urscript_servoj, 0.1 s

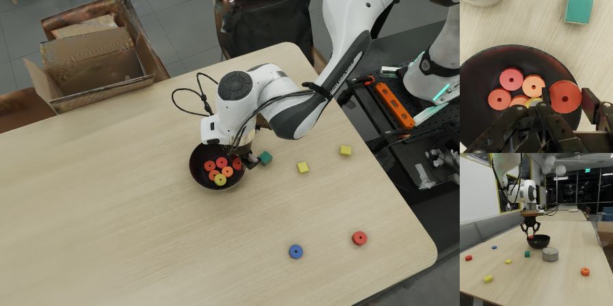R joints -2 46 14 -84 -11 127 -17, 701 116 99, -4 1 -100, -53 85 3, 36. Camera 838 505 958, -12 -44 -89, -96 29 -1
servoj([-0.0410, 0.7947, 0.2521, -1.4700, -0.1976, 2.2222, -0.2970])
rq_move(147)

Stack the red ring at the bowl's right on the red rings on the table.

servoj([-0.0136, 0.7114, 0.2530, -1.6080, -0.1878, 2.2815, -0.2010])
rq_move(254)
